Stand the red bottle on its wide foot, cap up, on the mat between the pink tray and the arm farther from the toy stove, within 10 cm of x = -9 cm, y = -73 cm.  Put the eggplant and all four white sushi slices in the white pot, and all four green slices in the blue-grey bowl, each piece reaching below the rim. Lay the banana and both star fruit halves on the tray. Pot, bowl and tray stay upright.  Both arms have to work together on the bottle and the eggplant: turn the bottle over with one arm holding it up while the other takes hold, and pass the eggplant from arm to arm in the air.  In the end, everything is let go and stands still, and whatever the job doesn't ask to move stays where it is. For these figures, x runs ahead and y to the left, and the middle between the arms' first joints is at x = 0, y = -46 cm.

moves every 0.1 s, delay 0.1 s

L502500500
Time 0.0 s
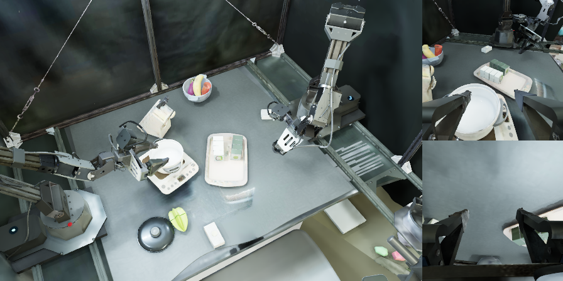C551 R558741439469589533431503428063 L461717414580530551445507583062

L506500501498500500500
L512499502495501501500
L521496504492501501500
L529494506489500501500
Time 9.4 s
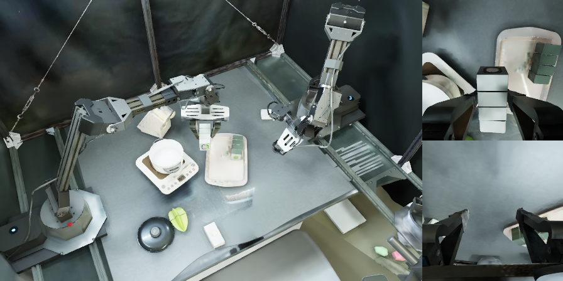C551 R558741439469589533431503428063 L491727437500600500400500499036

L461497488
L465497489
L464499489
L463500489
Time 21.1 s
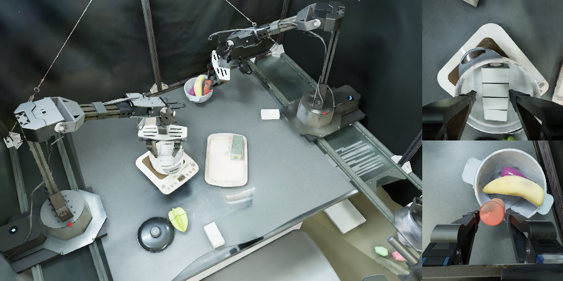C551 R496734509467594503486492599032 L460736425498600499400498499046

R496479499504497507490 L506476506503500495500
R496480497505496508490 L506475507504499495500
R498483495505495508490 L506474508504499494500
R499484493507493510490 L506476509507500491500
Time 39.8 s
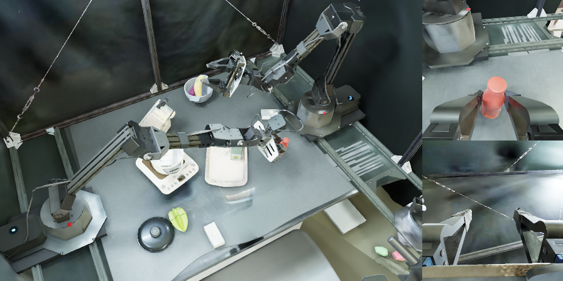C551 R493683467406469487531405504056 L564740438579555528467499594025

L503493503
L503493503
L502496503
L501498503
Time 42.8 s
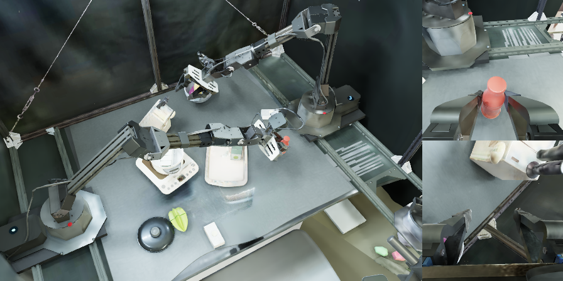C551 R471727488428569508431429487056 L564738439579554529466500594025

R514511534506509479500
R516507533505510481500
R516504532505510482500
R517501531504510483500
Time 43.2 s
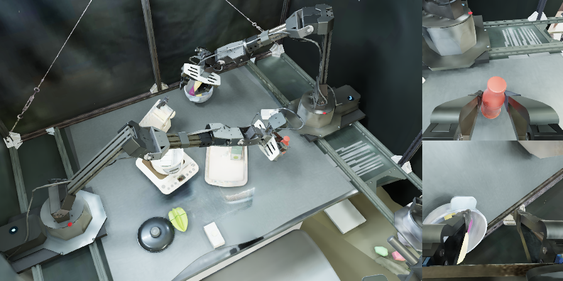C551 R476732499450584519414451491056 L564738439579554529466500594025

R517499528504509485500
R516496526504509487500
R516496523503508488500
R513495519503507490500
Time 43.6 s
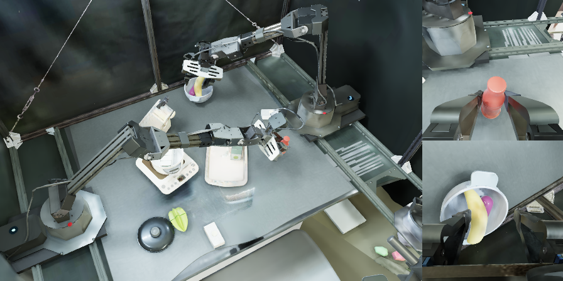C551 R482733507469591527405469498056 L564738439579554529466500594025

R511494516502506492500
R508494513502505494500
R505495510501504497500
R502496507
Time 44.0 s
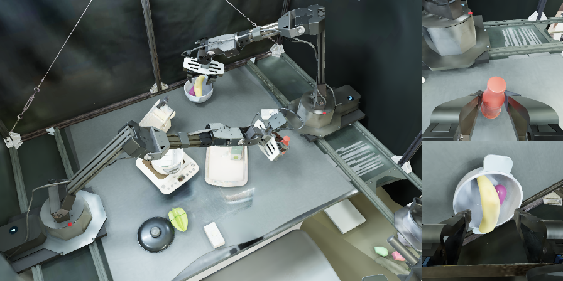C551 R486733511481593531402479502056 L564738439579554529466500594025

R500496505
R499496505
R499495505
R499495505
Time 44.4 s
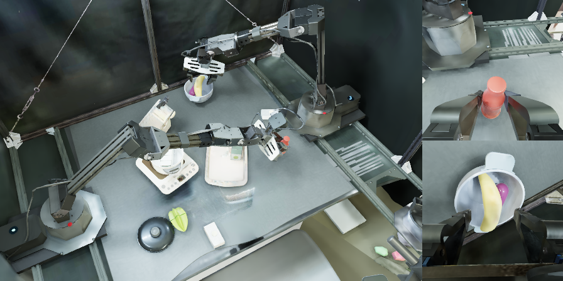C551 R486733512481593531402480503056 L564738439579554529466500594025

R499496504
R500497502
R500497500
R500498500
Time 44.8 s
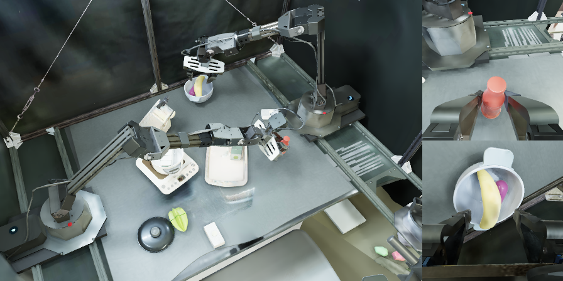C551 R486732513481593532402479504056 L564738439579554529466500594025

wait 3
R499504502501499500491 L500504501
R498508503501499500491 L500508500
R497513504500499500494 L500509501
R499517504 L500513501
R500518504 L499517500
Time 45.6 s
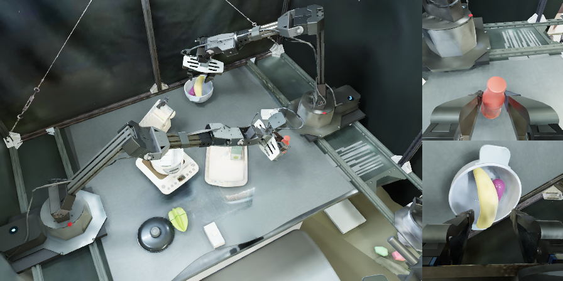C551 R485733514480592532403477503048 L565738439580552529466500594025

R502516502 L499517500
R502516501500498498500 L499518499
R503516501 L498521500
R503517502 L498522499
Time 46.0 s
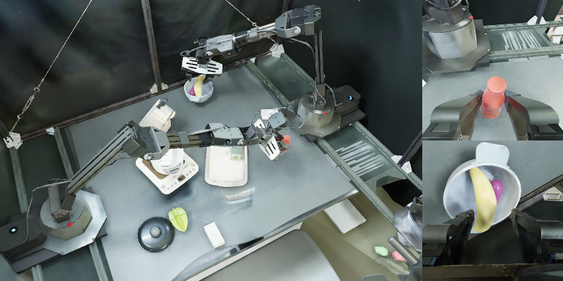C551 R484735515478592532403476502048 L565737439581551529466500594025

R504517501499499497500 L498522499
R504517501499499497500 L498522499
R504516501499499497500 L498522499
R504515501499499497500 L498522499
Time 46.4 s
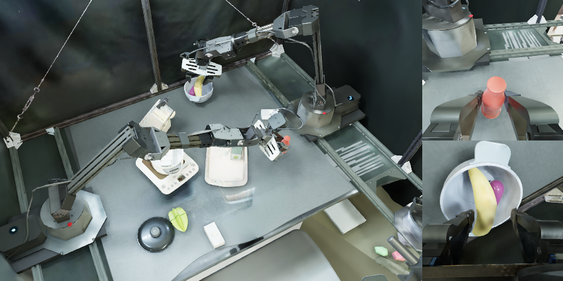C551 R483738516478592532403476502048 L565738439581551529466500594025

R504515500499498497500 L498521499
R504514500 L498521499
R504514499 L498520499
R505514499 L498520499
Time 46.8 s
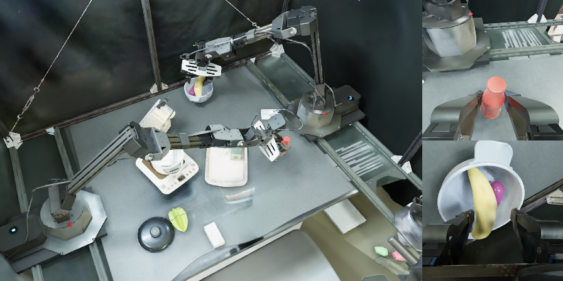C551 R483740516478592532403477501048 L565739439581551529466500594025

R505513499 L498520499
R505513500 L498520499
R505514499 L498520499
R505513500 L498516499
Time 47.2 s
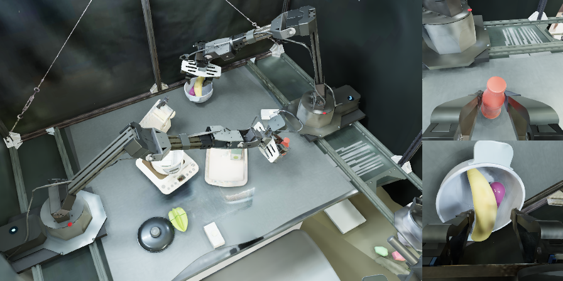C551 R482741517478592532403477501048 L565742439580552529466500594025

R505513500 L499510499
R505513500 L499507500
R505513500 L499505501
R505513500 L499505500
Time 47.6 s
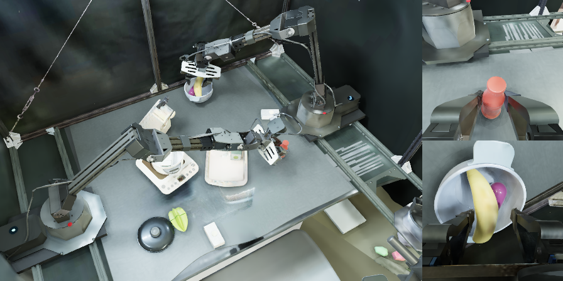C551 R482742517478592531403477501048 L565744439580553529466500594025

R505513500 L499506500
R505512500 L500504500
R505511499 L500504500
R505510499 L499503500
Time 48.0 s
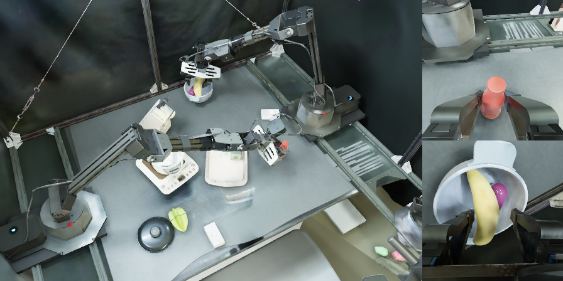C551 R482743517478592531403477501048 L564745439580553529466500594025

R505510499 L500502500
R505510499
R505507499
R503504500
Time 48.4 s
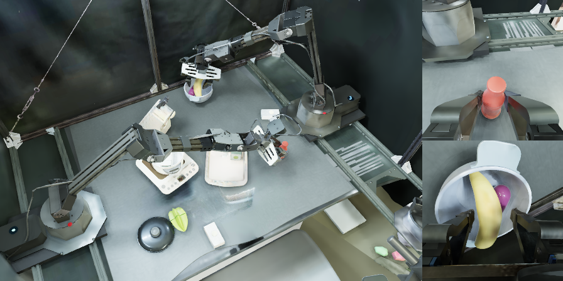C551 R483744517480593531402478501048 L564746439580553529466500594025

R502502500
hold
hold
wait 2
R500500500500500500460 L500500500501500500531
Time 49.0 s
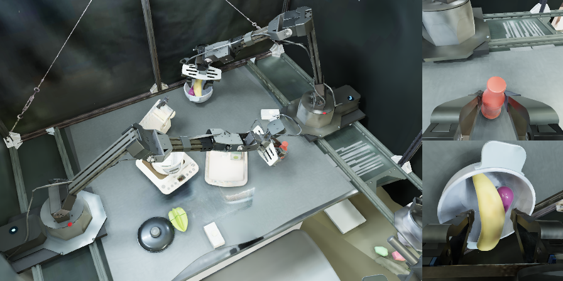C551 R483745517480593531402479501048 L564746439580554529466500594025

R500500500500500500460 L500499500501500500531
R500500499500500500467 L500500500500500500525
R500500500500500500468 L500500499499500500506
R500500499500500500468
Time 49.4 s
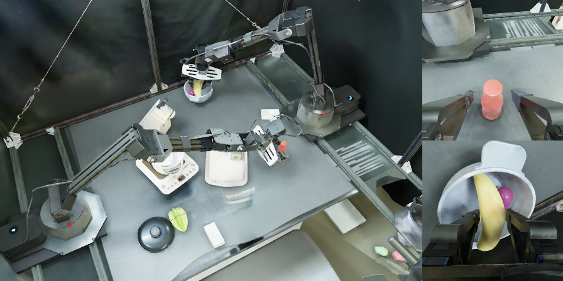C551 R483745517480593531402479501033 L564746439579553529466499594054

R500500500500500500468
hold
R500495501 L496495498
R500489502 L493491497
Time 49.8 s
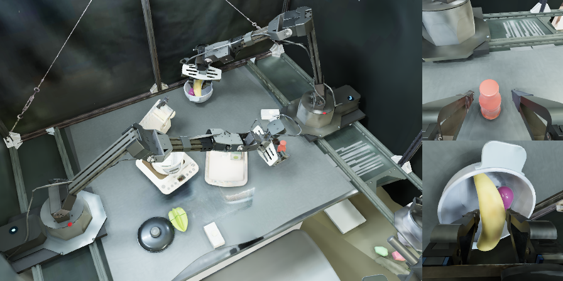C551 R483745517480593531402479500033 L564746439579554529466500594054

R499483504 L490484496
R499478506 L491474496
R496473507501501503490 L490472496
R494476505501501504490 L494477497
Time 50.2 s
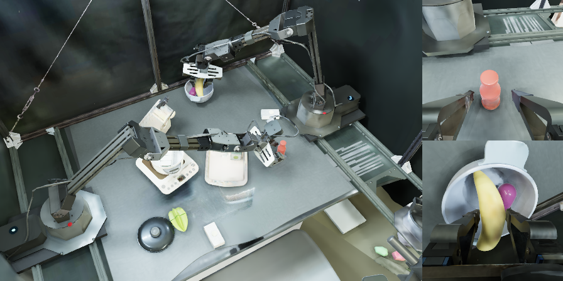C551 R485743518483594530402482500033 L561746438578555528466500594054

R494477505501500504490 L494478497
R494474505501500503490 L492478496
R494472506501500503490 L490475496
R495471506501501503490 L490473495
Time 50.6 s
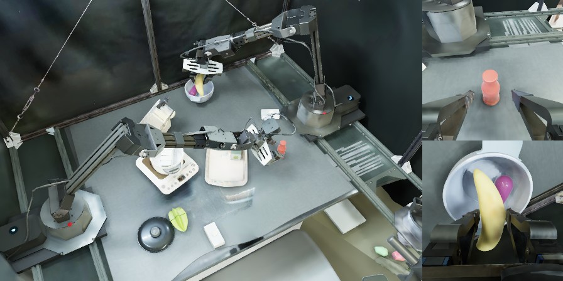C551 R485739519483594531402482500033 L558742437578555528466500594054

R494470507501501504490 L490474495
R495476505500500504490 L493480497
R495482504500500504490 L497485498
R494486503501500503490 L499489499
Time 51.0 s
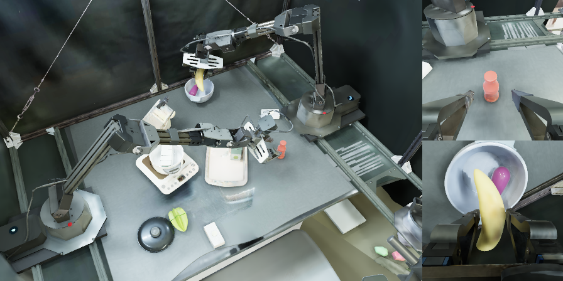C551 R486734520483594531402482501033 L555738436579555528466500594054

R494487503501500503490 L500489499
R494487502501500503490 L500489499
R494488502501500503490 L500489499
R495490501 L500492499
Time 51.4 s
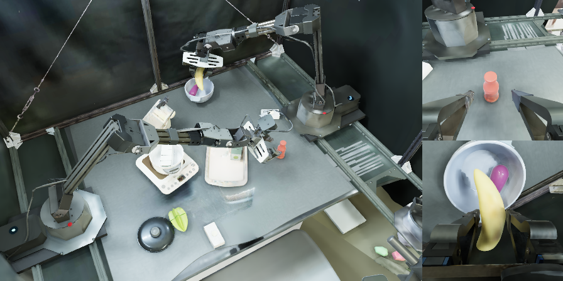C551 R485733520482593531402481501033 L555737436579554528466500594054

R497494500 L500494499
R499497500 L500497499
hold
hold
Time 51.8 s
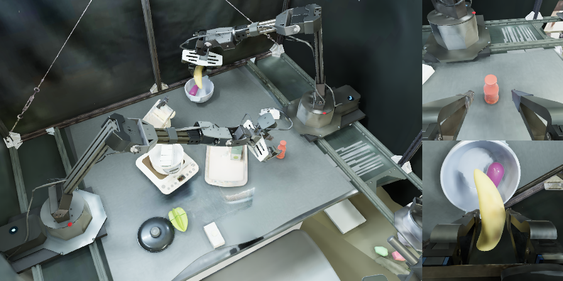C551 R484731521481593531402479501033 L555735435579554529466500594054

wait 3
L498496501499499500500
L491487504497496500500
L480473509493493500500
L467460515490489501500
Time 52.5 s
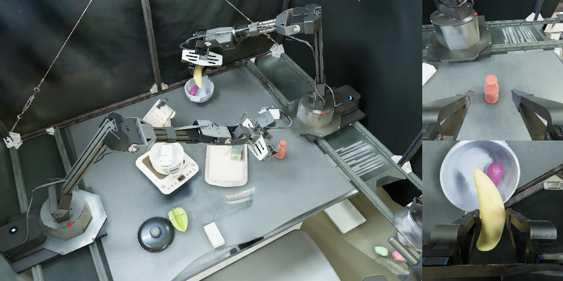C551 R484731521481593531402479501033 L553732435579554529464502593054

L454448520486485500500
L440442521483481500500
L428440517481479501500
L418440510480478501500
